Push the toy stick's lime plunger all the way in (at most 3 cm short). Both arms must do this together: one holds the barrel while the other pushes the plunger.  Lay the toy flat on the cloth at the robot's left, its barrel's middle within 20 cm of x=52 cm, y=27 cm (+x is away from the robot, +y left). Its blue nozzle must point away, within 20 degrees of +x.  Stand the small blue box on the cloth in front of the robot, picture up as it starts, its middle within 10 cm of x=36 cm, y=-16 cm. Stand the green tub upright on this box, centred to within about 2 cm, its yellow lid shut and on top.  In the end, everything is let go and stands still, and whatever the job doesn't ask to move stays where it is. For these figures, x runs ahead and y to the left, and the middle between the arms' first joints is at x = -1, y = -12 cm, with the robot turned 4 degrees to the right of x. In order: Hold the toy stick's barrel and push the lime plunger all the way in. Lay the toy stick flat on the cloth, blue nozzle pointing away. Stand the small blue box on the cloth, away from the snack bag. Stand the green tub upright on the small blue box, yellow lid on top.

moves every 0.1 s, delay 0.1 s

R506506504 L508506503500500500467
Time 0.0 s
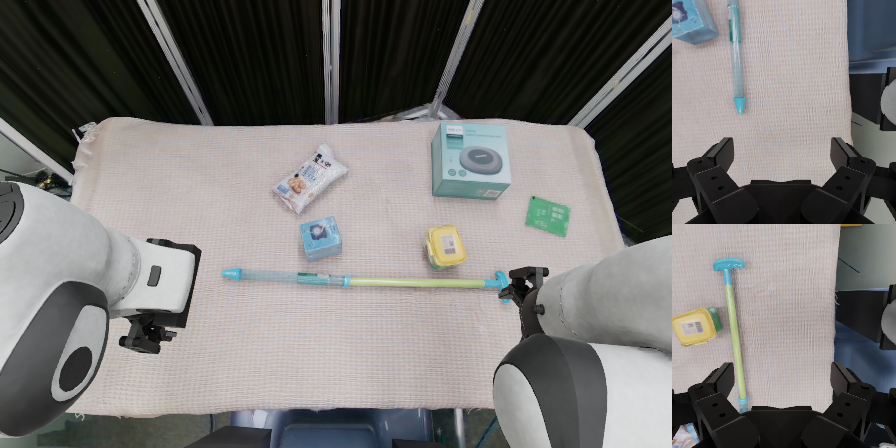C569 R564644266498600500493500400085e556561147 L441643275502600500492501400085e431561156

R512512507 L517513506500500500467
R521520512501500500500 L528521511501500500470
R529529515502499499500 L538529513501499500479
R534535517 L543534514501499500488
R528531512 L534529510
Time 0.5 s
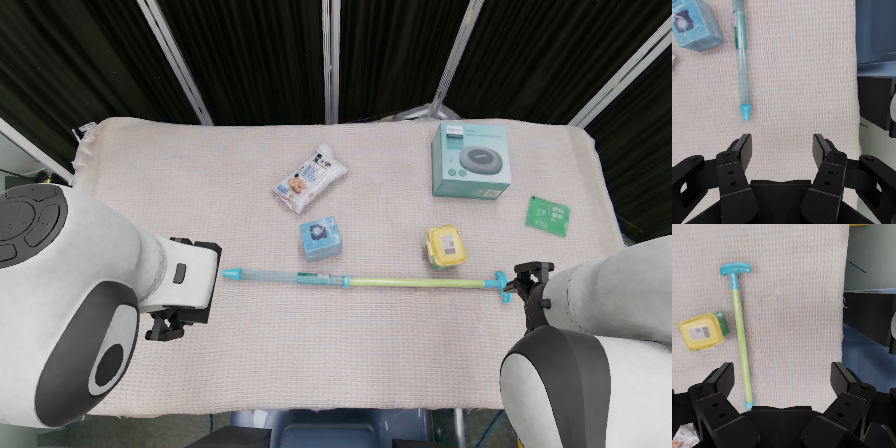C569 R569648270498600503493503400085e556559151 L449647278501600503491503400052e431559160

R528531512501498499500 L533529510
R529531514502498499500 L534529512500498499500
R533534515503497499500 L539531513
R529530511501498499500 L534527510501498499500
R530532512501498499500 L535529510
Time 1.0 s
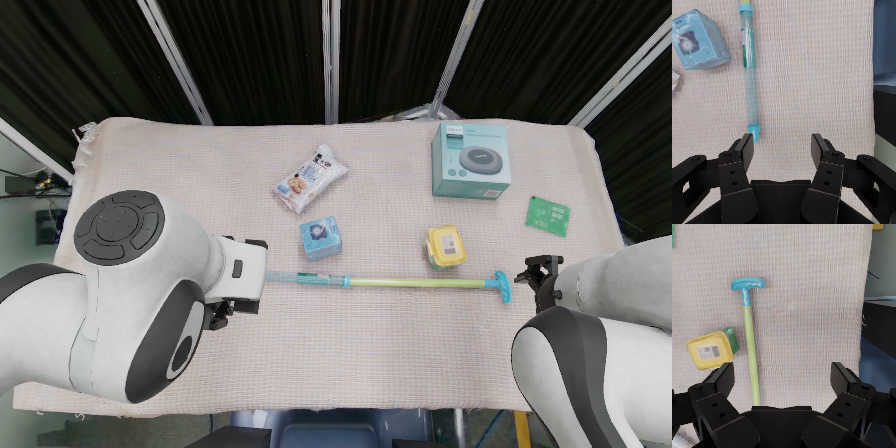C569 R577656274498600506494506400085e557556159 L459655282500600504491504400052e433556168

R530532513502498498500 L536529512
R533535515502497498500 L540532513501498499500
R528531511501497498500 L534527511
R529532512501498498500 L536528512
R531533513501498498500 L538528514500498498500
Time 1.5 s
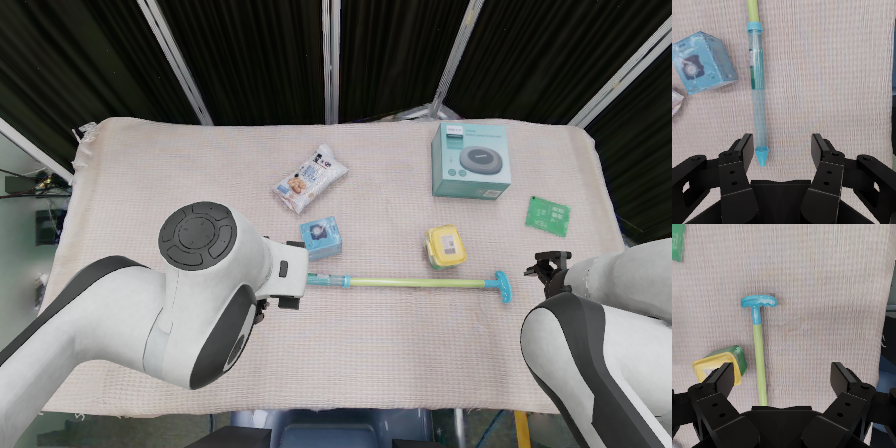C569 R587666280499600510495510401085e560553170 L471665286500600507491507401052e436553180

R534534516502497498500 L542530516501498499500
R530529513501498499500 L536526513
R531530514501498499500 L536528514
R531531517502498499500 L536529516500499500500
R533534520502498499500 L539531518501499500500
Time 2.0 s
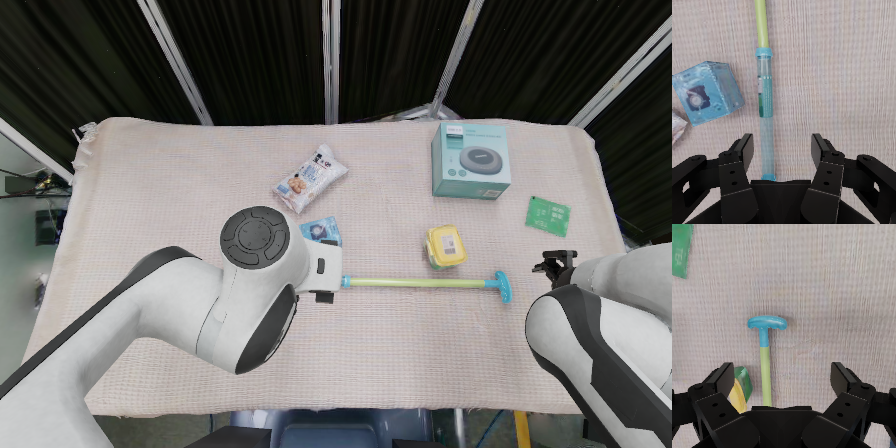C569 R595674283500599513497513401085e563552180 L482673289501600508492508401052e440552191

R527530517 L533527515
R524534516 L532532514
R522538517 L531536515
R521543518501499500500 L532540516501499501500
R518538515 L527535513
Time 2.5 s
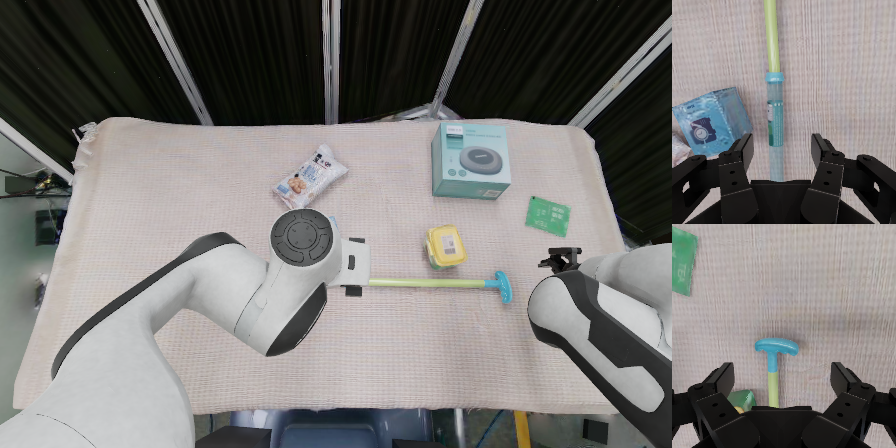C569 R603684288500599515497515401085e566553194 L493682294501599510492510401052e443553205

R514537513 L522538510
R510534511 L516537509
R507530510 L511536508
R505527509 L509533507
R504523508 L507528507
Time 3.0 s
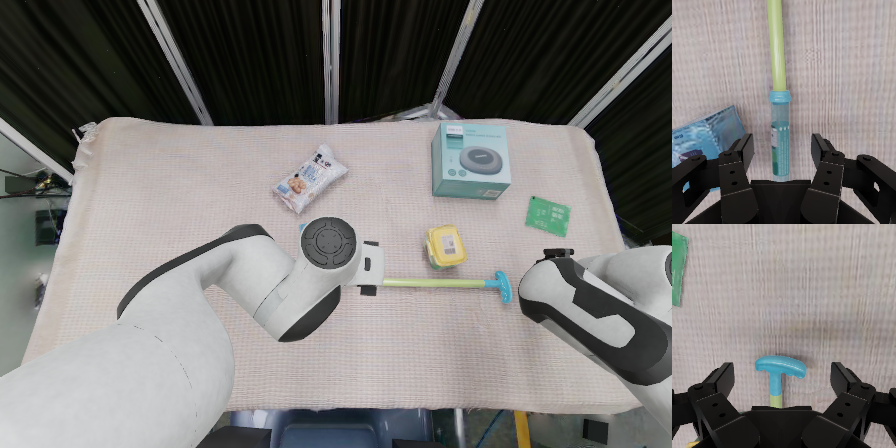C569 R607695291500599515497515401085e567556207 L499694296500599510492510401052e446557218

R503520507 L506523506
R503517506 L505519505
R503515505 L505517504
R503514505 L504515504
R503514505 L504515503
